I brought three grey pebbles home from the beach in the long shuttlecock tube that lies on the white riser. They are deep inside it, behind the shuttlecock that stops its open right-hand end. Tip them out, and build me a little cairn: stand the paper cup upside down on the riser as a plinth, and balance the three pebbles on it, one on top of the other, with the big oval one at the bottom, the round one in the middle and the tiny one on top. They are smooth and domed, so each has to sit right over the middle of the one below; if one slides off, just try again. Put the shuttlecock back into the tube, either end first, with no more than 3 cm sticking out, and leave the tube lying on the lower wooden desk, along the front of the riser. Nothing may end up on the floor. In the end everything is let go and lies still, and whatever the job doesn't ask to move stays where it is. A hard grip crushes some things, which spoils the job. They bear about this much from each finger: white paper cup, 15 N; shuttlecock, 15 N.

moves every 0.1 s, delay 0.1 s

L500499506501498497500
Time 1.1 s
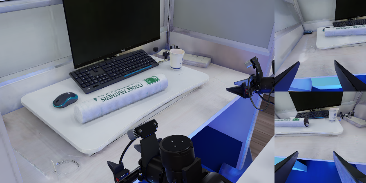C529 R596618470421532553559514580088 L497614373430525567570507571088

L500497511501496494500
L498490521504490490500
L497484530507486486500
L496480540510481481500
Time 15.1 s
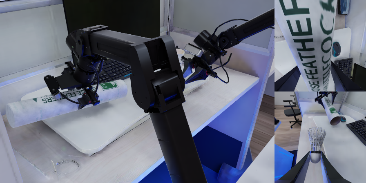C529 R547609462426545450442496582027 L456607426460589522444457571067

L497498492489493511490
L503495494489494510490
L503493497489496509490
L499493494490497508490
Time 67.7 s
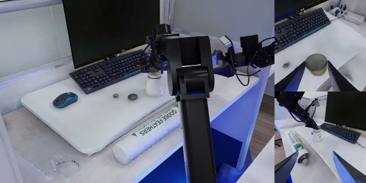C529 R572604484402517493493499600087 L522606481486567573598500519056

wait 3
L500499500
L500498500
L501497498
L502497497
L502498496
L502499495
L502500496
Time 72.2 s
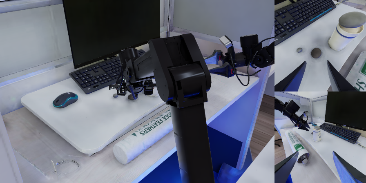C529 R572604484402517493493499600087 L503618460497567574600501503053

L499507500
L501505500
L501504500
L501504500
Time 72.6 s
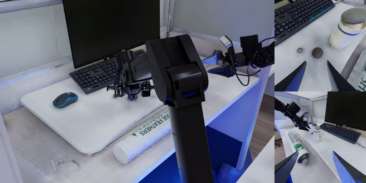C529 R572604484402517493493499600087 L502619460499567574600501501053

L501504500
L500503500
L500502500
hold
hold
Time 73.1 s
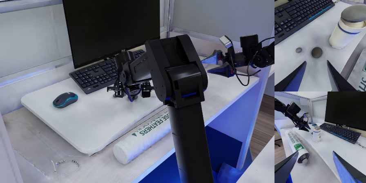C529 R572604484402517493493499600087 L502620460500567574600501500053

hold
L500502503
L499504506
L499506512
L500507515
L501505510
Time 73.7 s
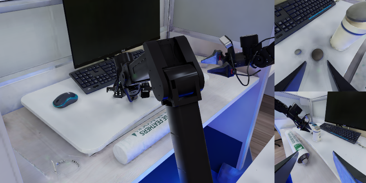C529 R572604484402517493493499600087 L502622463500568574600500500053

L500506508
L499505509
L500506508
L500505506
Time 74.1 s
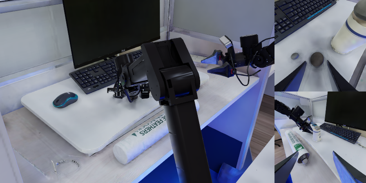C529 R572604484402517493493499600087 L502625466500568574600501499053

L499504506
L499505506
L500504505
L501502504
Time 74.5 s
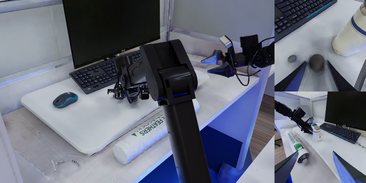C529 R572604484402517493493499600087 L502627468500568574600501499053

L500501504
L500501503
hold
L500500501501498501495
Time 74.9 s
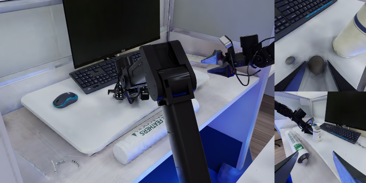C529 R572604484402517493493499600087 L502628469500568574600501499053

L500499501501499501495
L500500500500499500494
L500499500500499500494
L500500500500499500494
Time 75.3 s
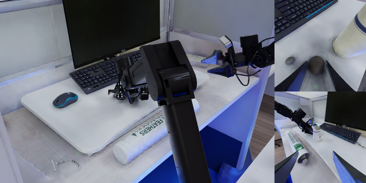C529 R572604484402517493493499600087 L502628470499567574600501500046

L500500500500500500494
L500499500500500500494
L500499500500500500494
L500500500500500500494
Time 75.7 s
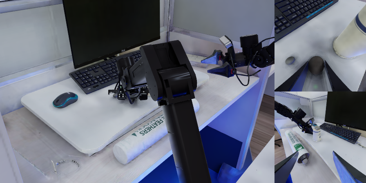C529 R572604484402517493493499600087 L502628470499567574600501500040

L500500500500500500495
L500499500500500500495
L500500500500500500507
hold
hold
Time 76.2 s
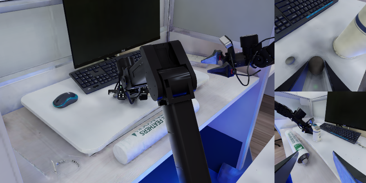C529 R572604484402517493493499600087 L502628470499567574600501500040

hold
L500496500
L500492500
L502482499
L503472499
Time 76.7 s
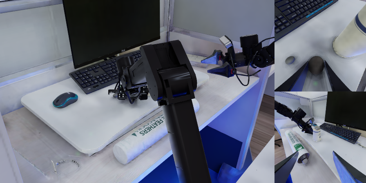C529 R572604484402517493493499600087 L502628469499568573600501500040

L509462498
L514459496
L520458494
L523457494
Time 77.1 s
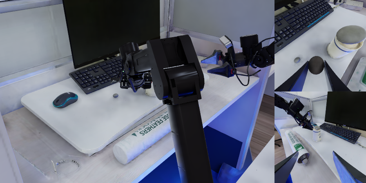C529 R572604484402517493493499600087 L506614469499567574600501500040

L525463496
L526470498
L526482502
L525489505
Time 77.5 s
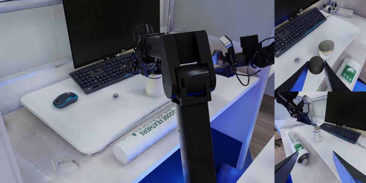C529 R572604484402517493493499600087 L516601468499567574600501499040

L518493506
L512496505
L504500503
L501502501
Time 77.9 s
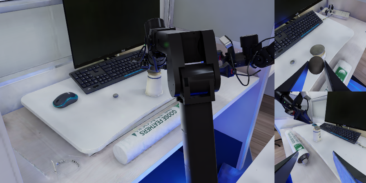C529 R572604484402517493493499600087 L523598470499567574600502500040

hold
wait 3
L499500504
L500500507
L500500513
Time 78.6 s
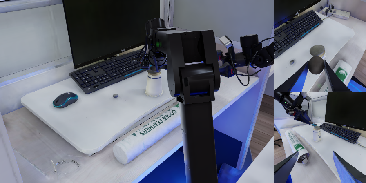C529 R572604484402517493493499600087 L523598471499567574600502500040

L500501517
L500501512
L500502509
L500500510
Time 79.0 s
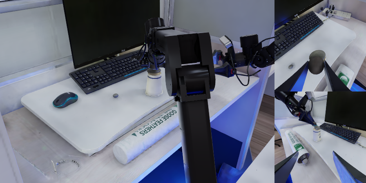C529 R572604484402517493493499600087 L523599476499567574600502500040

L501501510
L501501507
L501502506
L500502506
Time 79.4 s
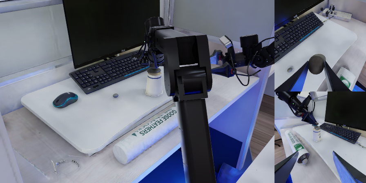C529 R572604484402517493493499600087 L523599480499567574600502500040

L500502505
L500503503
L500503502
L500502501
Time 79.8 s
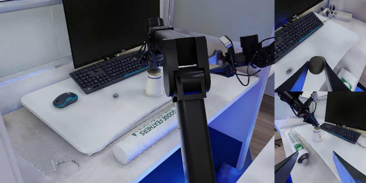C529 R572604484402517493493499600087 L523601481499568574600502500040

L500502501
hold
hold
hold
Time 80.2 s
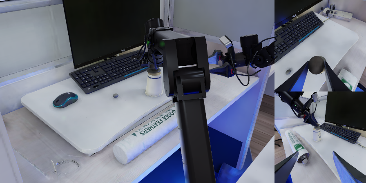C529 R572604484402517493493499600087 L523601481499568574600502500040

hold
L500500500500500499514
L500500500500500499512
L500500500500500499507
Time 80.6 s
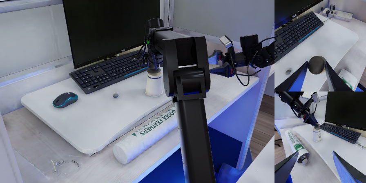C529 R572604484402517493493499600087 L523601481499567574600501500047

hold
hold
hold
hold
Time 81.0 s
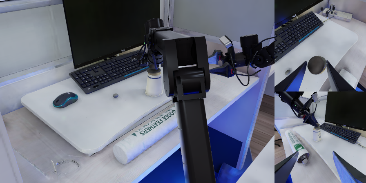C529 R572604484402517493493499600087 L523601481499567574600501500051

hold
L500498498
L500497496
L500494489
L500489483
L497487476
L495490471
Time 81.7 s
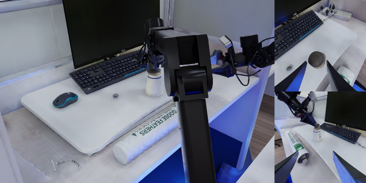C529 R572604484402517493493499600087 L523600477499568573600500500051

L484501475501500501495
L475510480501501501495
L463522487501501501494
L455528493501501502494
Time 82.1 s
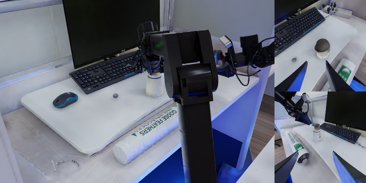C529 R572604484402517493493499600087 L516602467500568573600500501046

L451530497502501502494
L452533498501502502494
L456530498500502501494
L458526498500502501495
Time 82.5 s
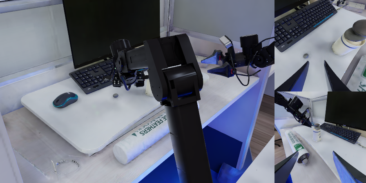C529 R572604484402517493493499600087 L496614465498568574600500502038

L470517500
L480511500
L493503502501503501500
L499500502
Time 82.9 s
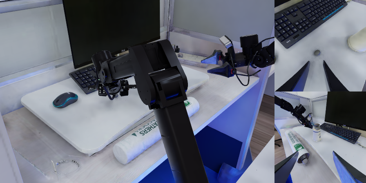C529 R572604484402517493493499600087 L485621464498568573600500502035

hold
hold
hold
L501502503
L501504506
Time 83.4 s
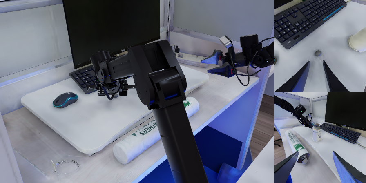C529 R572604484402517493493499600087 L484621464499567574600501501035

L502507510
L502509513
L502506509
L500506507
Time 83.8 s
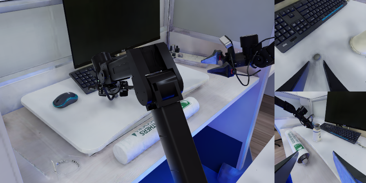C529 R572604484402517493493499600087 L485624468500567574600501499035

L499505507
L499507507
L500506506
L499505506
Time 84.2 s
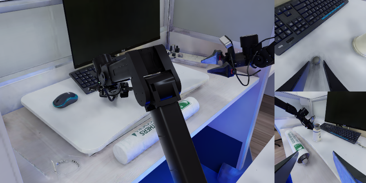C529 R572604484402517493493499600087 L485626470500567574600501499035

L499505505
L499504503
L499502503
L499502504
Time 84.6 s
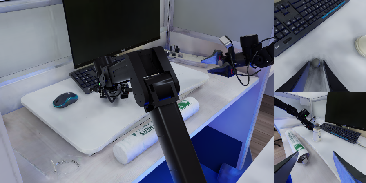C529 R572604484402517493493499600087 L485628472500568574600501499035

L499502503
hold
L499500500500499500495
L500499500500499500495
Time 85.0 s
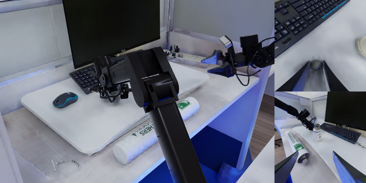C529 R572604484402517493493499600087 L485629472500567574600501499034

L500499500500499500494
L500500500500499500494
L500500500500499500494
L500500500500500500494
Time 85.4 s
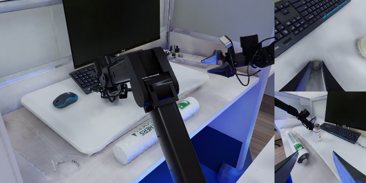C529 R572604484402517493493499600087 L485629473499567574600501500026

L500500499500500500494
L500500500500500500494
L500500500500500500494
L500500499500500500495
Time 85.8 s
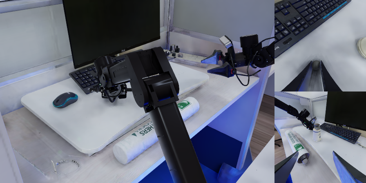C529 R572604484402517493493499600087 L485629473499567574600501500021

L500500499500500500495
L500500499500500500507
hold
hold
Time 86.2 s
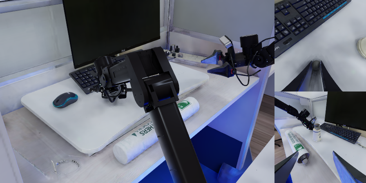C529 R572604484402517493493499600087 L485629473499567574600501500021

hold
L500496500
L500491500
L504479499
L507467500
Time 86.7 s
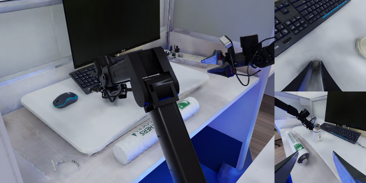C529 R572604484402517493493499600087 L485628472500568573600501500021

L517457501
L526456500
L533456499
L534456499
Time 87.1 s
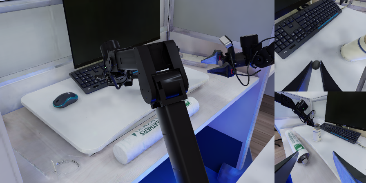C529 R572604484402517493493499600087 L493613472500568574600501500021

L534459499
L534462498
L535473500
L536481503
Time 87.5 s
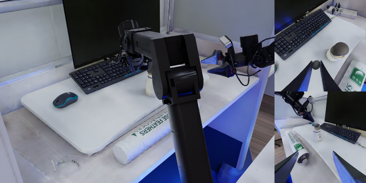C529 R572604484402517493493499600087 L506598472500567574600502499021

L535490505500499499500
L533493505
L524493504
L516494504
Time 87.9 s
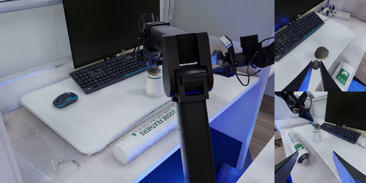C529 R572604484402517493493499600087 L520596473500568573600501499021

L506495503
L500495502
L499496502
L499496502
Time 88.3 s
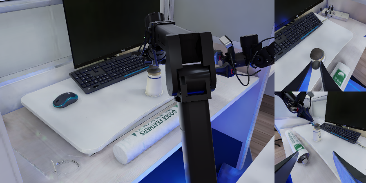C529 R572604484402517493493499600087 L523595474500568573600501499021

L499496502
L499496502
L499498501
L500498501
hold
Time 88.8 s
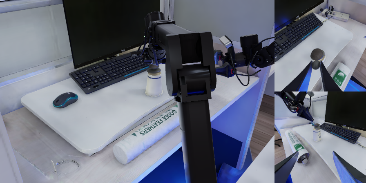C529 R572604484402517493493499600087 L523595474499568573600501500021

L500499504
L500499507
L500502511
L501507512
L501508510
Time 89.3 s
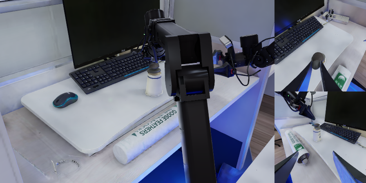C529 R572604484402517493493499600087 L523593477499566575600501500021

L501506506
L501506504
L501507505
L501508506
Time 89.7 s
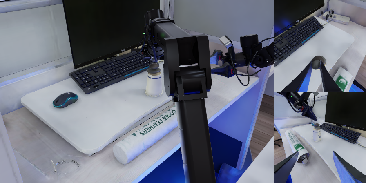C529 R572604484402517493493499600087 L523593480499566575600501500021

L501509504
L501509502
L501507501
L501507501
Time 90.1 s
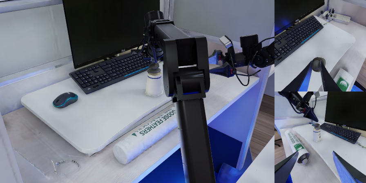C529 R572604484402517493493499600087 L523595482499567574600501500021

L501506501
L501506500
L501506500
L501505500
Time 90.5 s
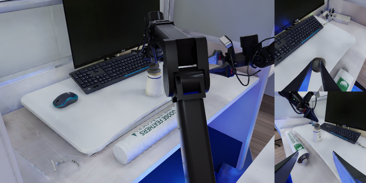C529 R572604484402517493493499600087 L523596482499567574600501500021

L500503500
L500502500
hold
hold
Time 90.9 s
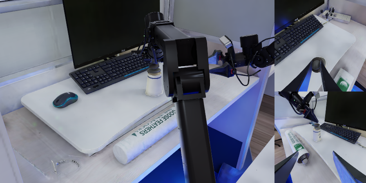C529 R572604484402517493493499600087 L523596482499567574600501500021

hold
hold
L500501500
hold
L500501500
L500501500
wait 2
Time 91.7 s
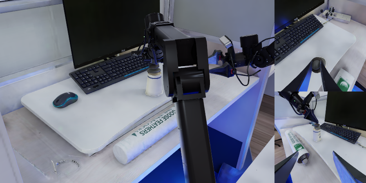C529 R572604484402517493493499600087 L523597482499567574600501500021

L500501499500500500514
L500501500500500500512
L500499500500500500507
L500498500
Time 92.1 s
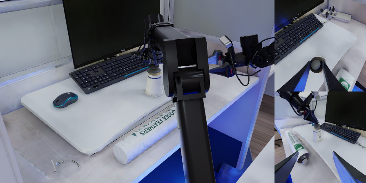C529 R572604484402517493493499600087 L523598482499568574600501500032

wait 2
L500498499
L500497497
L500494491
L500490486
L499487477
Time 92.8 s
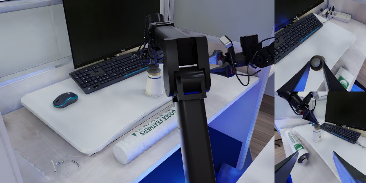C529 R572604484402517493493499600087 L523597480499568573600501500032

L499488469
L498487462501500500540
L499486459502500500540
L499486458502500500540
